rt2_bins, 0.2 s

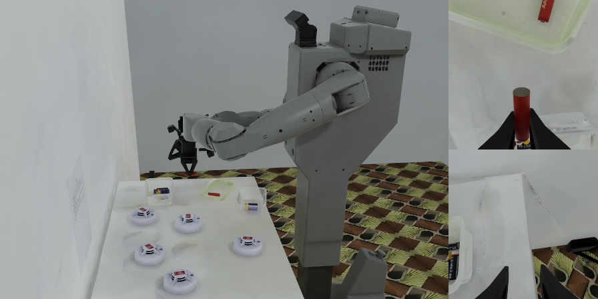R 598 -278 116, 74 -3 -68, -13 -99 -9, 29. L 523 -131 96, -1 0 -100, 9 100 0, 13. Base. Camera 575 1752 884, -10 -93 -34, -99 10 0

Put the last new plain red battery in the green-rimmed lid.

0 128 128 128 128 128 128 169 107 125 132 127 127 109 255 128 128 128
